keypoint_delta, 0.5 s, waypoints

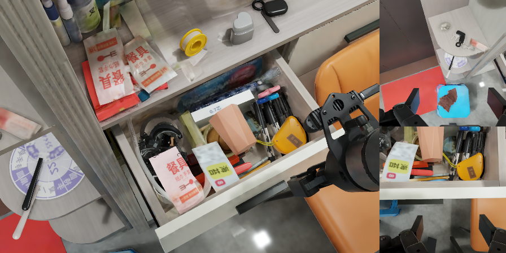R 214 660 207, -12 97 23, 88 0 48, 74. L -409 247 10, -11 86 49, 98 2 17, 88. Camera 891, 0 92 40, 100 0 0

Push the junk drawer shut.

R500529501497500498505500502 L500500500504500501496500499
